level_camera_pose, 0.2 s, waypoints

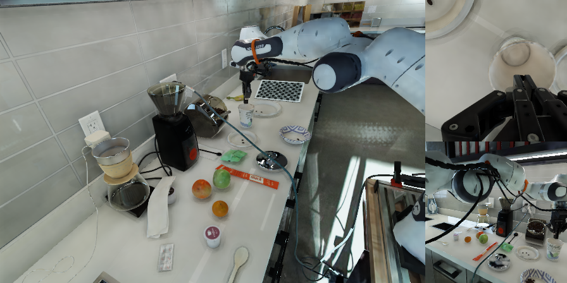R 141 447 1055, -3 100 6, 4 6 -100, 8. Camera 593, -4 54 84, 100 7 0
R535612514497600506504506400008

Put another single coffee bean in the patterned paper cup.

R535618515496600508505508400000
